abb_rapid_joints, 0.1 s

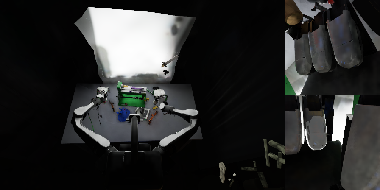R joints -40 -63 66 -115 -38 74, 500 -170 66, 12 64 -76, -99 11 -7, 30, tips 39 103 69, 43 46 74, 26 76 4, 40 74 -8, 53 73 -26. L joints 35 -72 93 77 19 -29, 536 304 25, -4 -46 -89, 98 15 -12, 0, tips 37 -85 66, 35 -58 67, 20 -73 12, 33 -72 -2, 47 -71 -16. Camera -172 -18 1301, 51 -3 -86, -1 -100 2
T_ROB_R: MoveAbsJ [-39.8,-63.0,65.6,-115.3,-37.9,73.5], vmax, fine, tool0;
T_ROB_R: g_MoveTo 30.2;
T_ROB_R: Set_thumb [39.2,102.6,69.0];
T_ROB_R: Set_index [42.7,46.5,74.1];
T_ROB_R: Set_middle [26.0,75.7,4.2];
T_ROB_R: Set_ring [39.7,73.7,-8.3];
T_ROB_R: Set_little [53.0,73.2,-26.0];
T_ROB_L: MoveAbsJ [34.8,-71.7,92.9,76.9,19.5,-29.4], vmax, fine, tool0;
T_ROB_L: g_MoveTo 0.0;
T_ROB_L: Set_thumb [36.9,-84.9,65.5];
T_ROB_L: Set_index [35.4,-58.4,67.5];
T_ROB_L: Set_middle [19.9,-72.7,11.9];
T_ROB_L: Set_ring [33.3,-71.8,-2.0];
T_ROB_L: Set_little [47.3,-71.2,-15.5];

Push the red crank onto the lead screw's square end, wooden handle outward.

T_ROB_R: g_MoveTo 35.1;
T_ROB_R: Set_thumb [39.2,101.7,68.9];
T_ROB_R: Set_index [42.7,46.8,74.0];
T_ROB_L: MoveAbsJ [35.8,-71.1,92.6,76.8,18.4,-29.1], vmax, fine, tool0;
